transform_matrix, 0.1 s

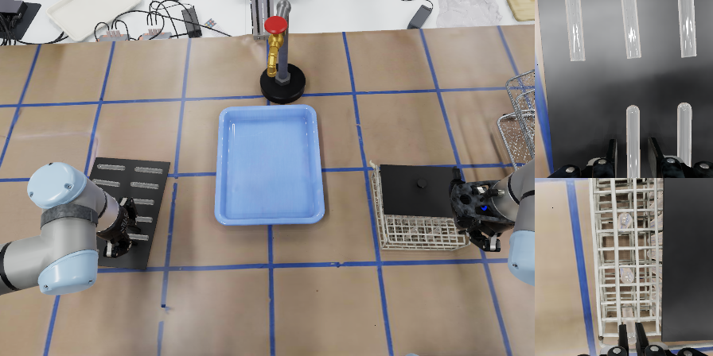R 365 -413 91, 0 -1 -100, 100 -7 0, 10. L 389 322 18, 0 -1 -100, 99 -13 0, 30. Camera 176 -17 806, 41 2 -91, -2 -100 -3
right matrix: 0.067 0.998 -0.001 0.365 0.998 -0.067 -0.005 -0.413 -0.005 -0.001 -1.000 0.091; gripper: 0.010
left matrix: 0.125 0.992 -0.004 0.389 0.992 -0.125 -0.005 0.322 -0.006 -0.003 -1.000 0.018; gripper: 0.030

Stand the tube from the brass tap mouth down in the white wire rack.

right matrix: 0.066 0.998 -0.001 0.365 0.998 -0.066 -0.006 -0.413 -0.006 -0.001 -1.000 0.083; gripper: 0.000
